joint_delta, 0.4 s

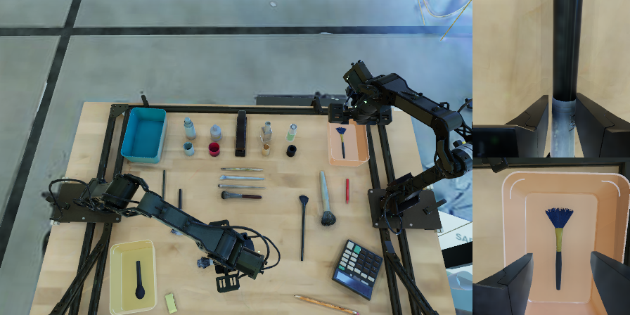R joints -62 86 60 -56 4 28, 258 -342 116, 16 -1 -99, -2 -100 0, 43. L joints -22 128 101 -62 -1 -34, -170 63 47, 0 0 -100, -98 -19 0, 18. Camera -297 22 1046, 41 1 -91, 2 -100 0

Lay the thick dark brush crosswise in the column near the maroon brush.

R500500500500500500501 L577519528491500633482
